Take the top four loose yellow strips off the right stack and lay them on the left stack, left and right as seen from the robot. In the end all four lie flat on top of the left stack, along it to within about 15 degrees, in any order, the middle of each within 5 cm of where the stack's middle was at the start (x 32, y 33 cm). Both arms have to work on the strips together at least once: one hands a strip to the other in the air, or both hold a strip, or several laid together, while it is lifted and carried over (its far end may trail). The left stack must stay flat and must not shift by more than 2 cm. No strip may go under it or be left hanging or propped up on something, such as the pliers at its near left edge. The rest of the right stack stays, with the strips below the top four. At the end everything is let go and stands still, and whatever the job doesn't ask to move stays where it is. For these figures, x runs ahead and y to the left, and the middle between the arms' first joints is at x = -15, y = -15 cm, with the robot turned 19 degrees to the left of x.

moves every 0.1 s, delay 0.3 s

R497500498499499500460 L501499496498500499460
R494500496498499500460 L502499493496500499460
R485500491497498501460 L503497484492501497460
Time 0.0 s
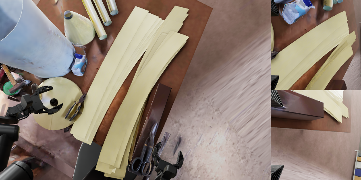C581 R552755212534556576591499459106e492709090 L398759279567559545556499417105e357698167

R478501487496496501460e512487480 L505495477489502495460e483482498
R468502480494495502465e514481473 L507495467485502494471e480477497
R462502475492494502475 L509497457482503494480
R452501471491493503487 L514498448481503493491
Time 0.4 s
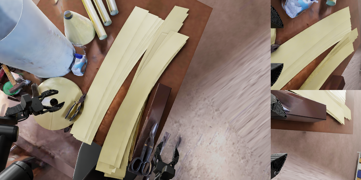C581 R549755210532558575592499461065e492707087 L399758274570559539555489417064e355696166

R446501467491493503500 L516498444481503493500
R442503465490492503500 L519501439480503493500e492478485
R439504463489491503500 L521504438480503492500e492478488
R439504464489491504500 L521510436480503492500
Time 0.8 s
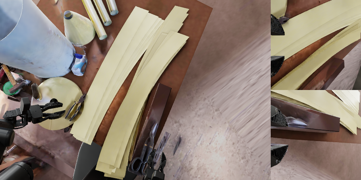C581 R533756200525567570595497469036e494698077 L404757256578559521550463422041e350689163

R438506464489491505500 L522513437480503492500
R439509464489492504500 L524517438479502492500
R439512464489492504500 L524521441479502492500e497498502
R439519466490492504500e508491495 L525527443479502492500e498505509
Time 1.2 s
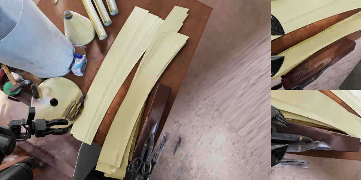C581 R510757185514578561598497481036e494688068 L413759232585553502541438434041e348682159

R442524468490492504500e506498498 L524532446480503492500
R450538472491492504500 L525537452480503491500
R459546479492493503500 L524542459480503492500
R475549486493494501500 L520542470481503493500
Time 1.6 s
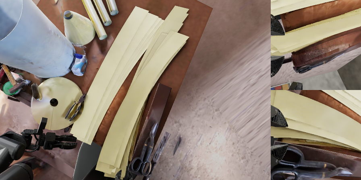C581 R487764172505586550600499491036e496683065 L422768208590542486531417454041e349684160

R485546495494496501500 L517539478483503493500
R495538501497497501500 L512533488487502494500
R498531502498498501500 L510528492490501496500
R501521502 L507520496495501498500
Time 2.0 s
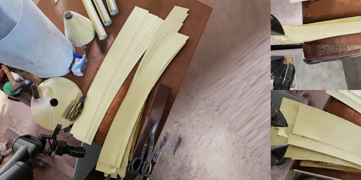C581 R473781164498592540600502500036e495687068 L430784192593525473520404479041e355696168

R500513502 L506512498
R499506502 L503505500e501503507
R498502501 L501502500e498500505
R498500501
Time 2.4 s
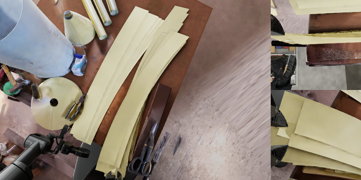C581 R472792164497593537600503502036e495693072 L433793189593517468515402490041e362706176

hold
hold
hold
hold
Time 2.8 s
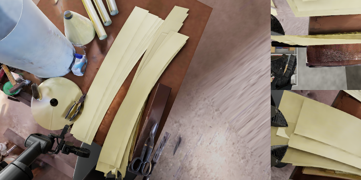C581 R472793164496593537600503502036e495694072 L433794189593517468514402490041e362706177

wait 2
R500503501500500500480
R500506502500500500480
R501507502500500500485
R501507502500500500495
R501507502
R501507503
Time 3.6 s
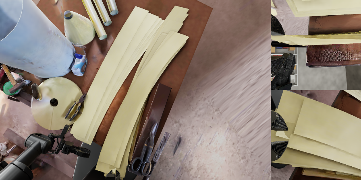C581 R472795164496593537600503502019e495694073 L434794189593517468514402490041e362706177

R501507503
R501507503500499500500
R500508502
R501508502
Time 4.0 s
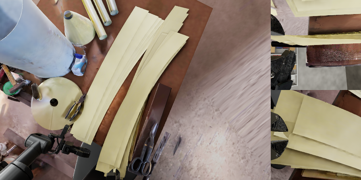C581 R472798165496593537600503502017e495696074 L434794189593517468514402490041e362706177

R501506502
R501505502
R500504501
R500504500
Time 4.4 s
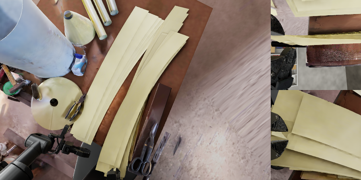C581 R472801166496593537600503503017e495697076 L434794189593517468514402490041e362706177

R500504500
R501504501
R501504500
R500500500
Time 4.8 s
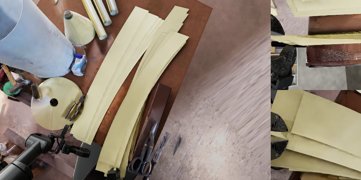C581 R472802166496593537600503503017e495698076 L434794189593517468514402490041e362706177

R500500500500500500500
R501499500
hold
hold
